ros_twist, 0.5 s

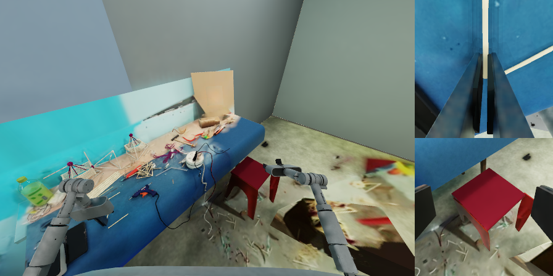R 663 -391 89, 80 2 -60, 3 -100 1, 88. L 342 541 32, 0 0 -100, 25 -97 0, 3. Base. Camera 27 0 783, 81 3 -59, 1 -100 -2

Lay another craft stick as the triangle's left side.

right_twist: {linear: {x: 0.000, y: 0.000, z: 0.000}, angular: {x: 0.00, y: 0.00, z: 0.00}}
right_gripper: {position: 0.088}
left_twist: {linear: {x: -0.010, y: -0.009, z: -0.031}, angular: {x: 0.00, y: -0.01, z: 0.03}}
left_gripper: {position: 0.001}
cmd_vel: {linear: {x: 0.000, y: 0.000}, angular: {z: 0.002}}
